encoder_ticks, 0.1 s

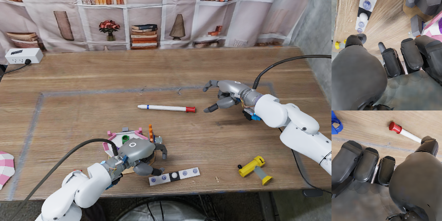R joints -44 -67 -28 -109 -1 -9 14, 573 -207 134, 8 49 -87, -99 16 0, 80, tips -58 -119 234, -59 -216 234, -14 -138 140, 5 -143 133, 21 -150 124. L joints 70 43 26 -128 41 4 -18, 361 -23 90, -9 -48 -87, 98 -20 1, 31, tips -66 148 221, -65 187 221, -32 150 130, -10 154 129, 2 168 110. Camera 34 -9 875, 57 -4 -82, -7 -100 0
1543,1282,1725,809,2040,1951,2211,80,-58,-119,234,-59,-216,234,-14,-138,140,5,-143,133,21,-150,124,2849,2532,2341,587,2516,2099,1841,31,-66,148,221,-65,187,221,-32,150,130,-10,154,129,2,168,110

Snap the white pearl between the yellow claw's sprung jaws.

1543,1282,1725,809,2040,1951,2211,82,-58,-120,234,-59,-215,234,-14,-138,140,5,-143,133,21,-150,124,2840,2519,2369,624,2528,2077,1864,33,-66,148,221,-65,187,220,-32,150,130,-10,154,129,2,168,110
